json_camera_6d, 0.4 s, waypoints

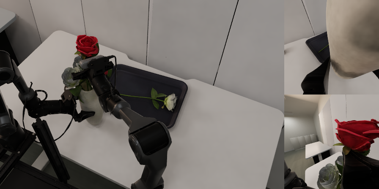R -207 -136 1118, -50 -74 45, 85 -32 43, 3. L -231 45 1331, 82 -2 57, 42 71 -57, 93. Camera 1205, 0 -62 -78
{"right": {"position": [-0.207, -0.136, 1.118], "rotation": [0.172, -0.600, -0.781, 0.847, -0.316, 0.429], "gripper": 0.003}, "left": {"position": [-0.231, 0.045, 1.331], "rotation": [0.393, -0.705, -0.590, 0.419, 0.709, -0.568], "gripper": 0.093}}

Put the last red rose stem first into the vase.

{"right": {"position": [-0.205, -0.128, 1.139], "rotation": [0.177, -0.612, -0.771, 0.852, -0.297, 0.431], "gripper": 0.000}, "left": {"position": [-0.230, 0.045, 1.331], "rotation": [0.393, -0.704, -0.592, 0.413, 0.710, -0.570], "gripper": 0.052}}
